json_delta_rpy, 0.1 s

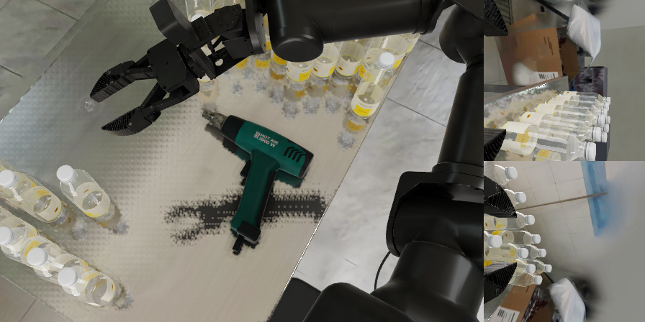R 533 -168 372, 56 77 -32, 81 -58 2, 57. L 373 220 129, 95 -15 -27, -16 -99 1, 105. Camera 166 24 1007, 19 -33 -92, -86 -50 0

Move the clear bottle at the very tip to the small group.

{"right": {"position": {"x": -9.5, "y": -31.4, "z": 5.3}, "rotation": {"roll": -0.4, "pitch": -1.7, "yaw": -0.8}, "grip": 0.55}}
